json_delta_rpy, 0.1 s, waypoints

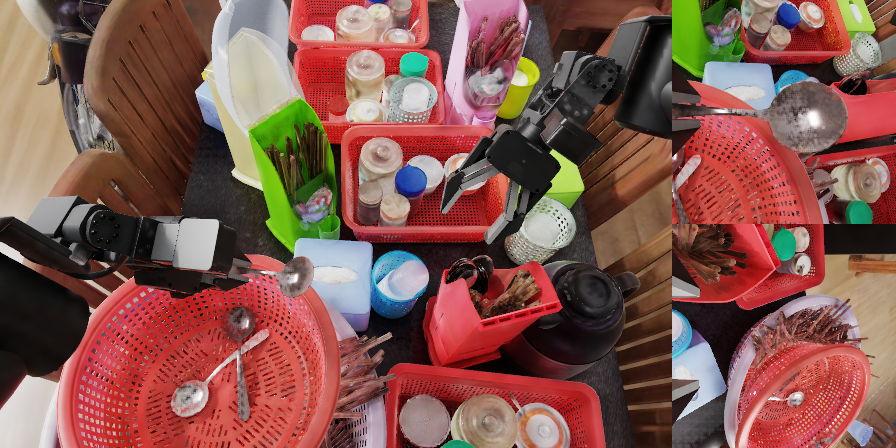R 395 -219 309, -32 66 -68, 70 65 30, 61. L 426 78 289, 0 -56 -83, -86 42 -28, 12. Camera 142 35 880, 46 -14 -88, -30 -95 0

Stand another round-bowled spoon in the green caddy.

{"right": {"position": {"x": 6.3, "y": 20.0, "z": 37.7}, "rotation": {"roll": 8.4, "pitch": 2.1, "yaw": -12.8}, "grip": 0.60}, "left": {"position": {"x": 17.3, "y": -32.4, "z": 7.1}, "rotation": {"roll": -14.8, "pitch": 2.0, "yaw": 4.2}, "grip": 0.00}}
